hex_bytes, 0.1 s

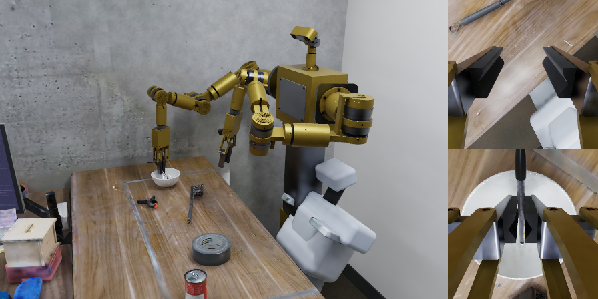R -311 811 1919, -6 100 6, 64 0 77, 6. L -1 662 1656, -19 98 9, 41 0 91, 44. Camera 883, 0 34 94, 100 0 0

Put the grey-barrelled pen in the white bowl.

7FD7F67F87EF7F97F1FE78008008008008008007F3
